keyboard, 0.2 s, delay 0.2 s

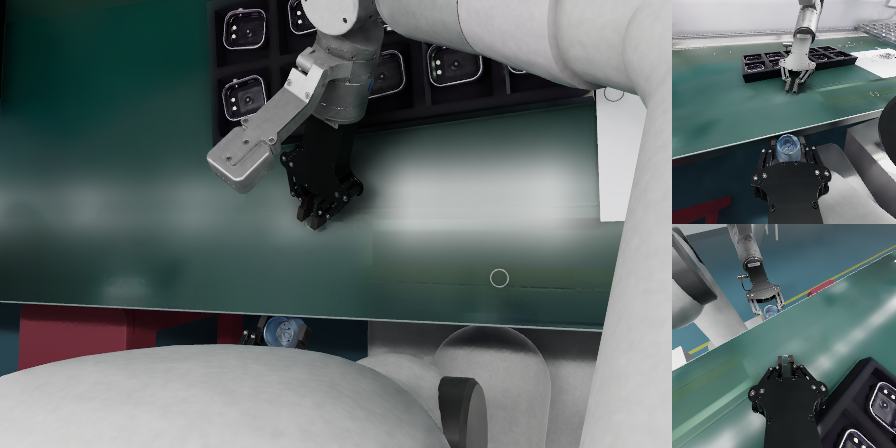R -315 689 56, -43 59 -68, -84 0 54, 12. L -364 716 -76, 21 42 88, 98 -3 -22, 42. Camera 702, -39 92 6, 92 39 0

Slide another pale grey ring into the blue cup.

R> a9 s19 L> x42
